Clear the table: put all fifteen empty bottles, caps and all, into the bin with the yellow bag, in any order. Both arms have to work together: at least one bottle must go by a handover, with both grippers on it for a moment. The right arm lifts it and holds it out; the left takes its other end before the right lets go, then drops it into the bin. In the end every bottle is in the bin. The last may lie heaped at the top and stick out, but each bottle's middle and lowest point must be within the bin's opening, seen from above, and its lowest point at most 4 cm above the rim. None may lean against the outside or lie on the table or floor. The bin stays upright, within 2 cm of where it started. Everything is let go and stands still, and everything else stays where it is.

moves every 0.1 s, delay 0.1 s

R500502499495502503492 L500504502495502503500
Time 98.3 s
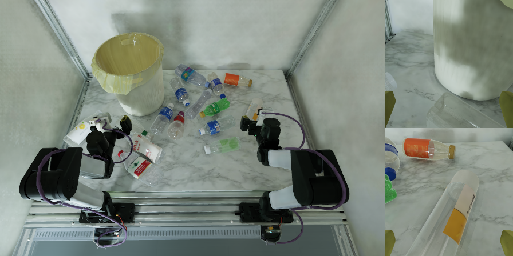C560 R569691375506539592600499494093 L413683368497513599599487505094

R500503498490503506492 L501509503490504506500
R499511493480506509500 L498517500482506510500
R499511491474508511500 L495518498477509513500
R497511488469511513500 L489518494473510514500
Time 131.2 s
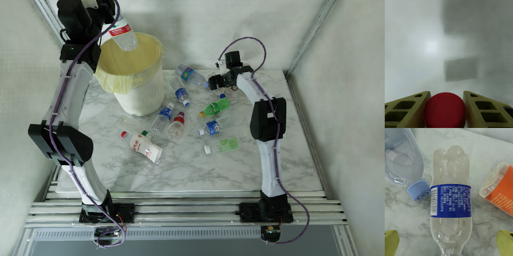C560 R532692429479580556594500534086 L424587422505486599599491494031

R499537512 L498496485494498495540
R501546509 L495488469490496490528
R501544505499501499500 L493493451482493485523
R502538503 L493495437477491482511
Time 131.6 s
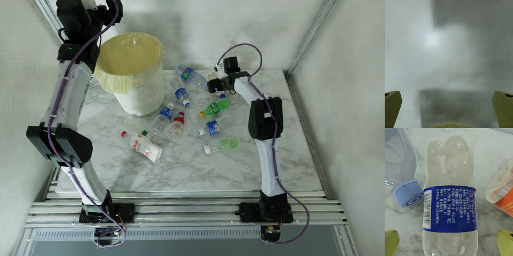C560 R531703431479579557594500534086 L423589419503494600599487496086

R502529501499501499500 L498511427473490479500
R502524499 L501532425468489478500
R502519498498501499500 L506557432465489478500
R503517496 L509573440464490479500
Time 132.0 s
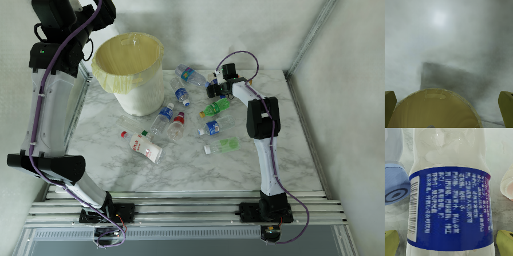C560 R531711431479580556594500534086 L424584396497513599594468507091

R503512497498501499493 L512588450464491482500
R503509497498501499493 L513594456464491483500
R503508497498501499489 L514593458464491485500
R503508497498501499493 L516589457465491485500
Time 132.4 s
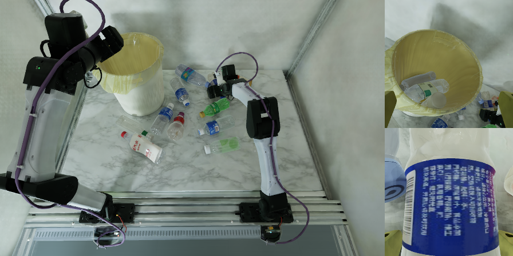C560 R531712431479580556594500534078 L429606379497545589586456525091

R503507497498501499489 L517588456465491486500
R503507497498501499493 L518589455465490486500
R502499498499501499460 L519590457464489487500
R501492500500501500460 L522592459463489487500
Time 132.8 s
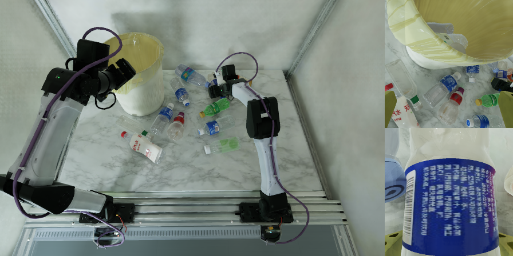C560 R531712431479580556594500534059 L435631367499572569578457546091

R502491500500501500460 L522590458463488488500
R502491500500501499460 L522589457463487489500
R498466503505501502460 L523588458463487490500
R494441506510501505490 L523588459463487491500
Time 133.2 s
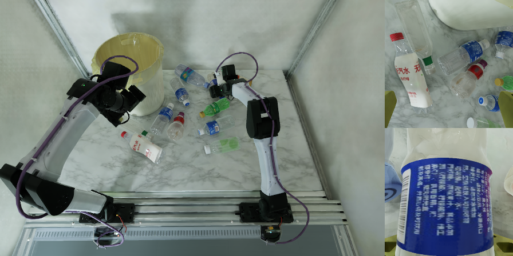C560 R531712431479580556594500534052 L441656356503590544567466566091

R486421503513501507490 L521584462465487494500
R480402500517500509490 L518578465468488495500
R471386495520499511490 L514564472474490498500
R462383490521497512490 L509554475477492500500
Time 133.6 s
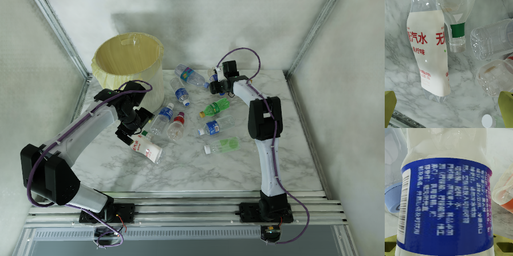C560 R529701432477576561594501533052 L446679346505599515557485581091

R456384487522496513490 L505540480482496501500
R455387485522495513490 L502532481485498503500
R456389482522495513490 L499518485489500503500
R457388481523496513490 L497509487492502504500
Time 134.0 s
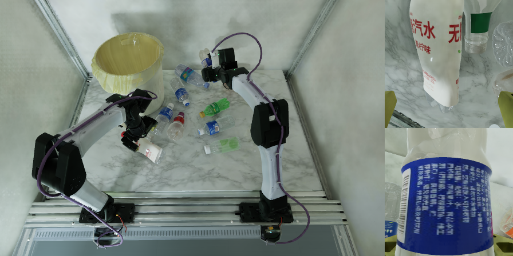C560 R516672429467560573592503539052 L448689344506600505553493584091

R456388479523495514490 L496507488493502503500
R455385478524495514490 L497507488493501503500
R453397482523495513490 L497507488493501503500
R452409485522495513490 L497507488493501503500
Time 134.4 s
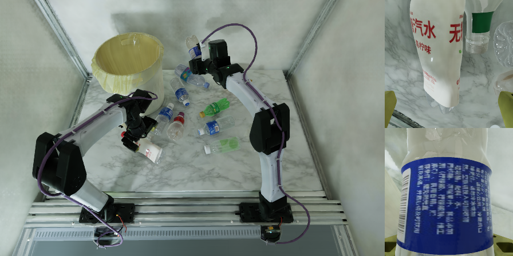C560 R500653424456546577588506547052 L448689344506600504553493584091

R452413483522495513490 L497507488493501503500
R452413482522496513490 L497507488493501503500
R450407481526496515490 L497507488493501503500
R448404481528496516490 L497507489493501503500
